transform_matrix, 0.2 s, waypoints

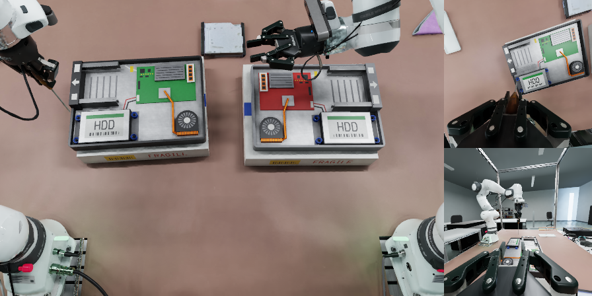R 446 -56 301, -17 98 -5, 99 17 -1, 39. L 363 455 296, -2 0 -100, -24 -97 1, 24. Camera -95 19 1042, 35 0 -94, 0 -100 0
right matrix: -0.003 0.985 -0.171 0.446 0.047 0.171 0.984 -0.056 0.999 -0.005 -0.047 0.301; gripper: 0.039
left matrix: 0.971 -0.238 -0.021 0.363 -0.238 -0.971 -0.005 0.455 -0.020 0.010 -1.000 0.296; gripper: 0.024

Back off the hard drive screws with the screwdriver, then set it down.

right matrix: -0.008 0.986 -0.169 0.446 0.047 0.169 0.984 -0.056 0.999 0.000 -0.048 0.301; gripper: 0.040
left matrix: 0.298 -0.955 -0.008 0.365 -0.955 -0.298 -0.003 0.449 0.000 0.008 -1.000 0.293; gripper: 0.000
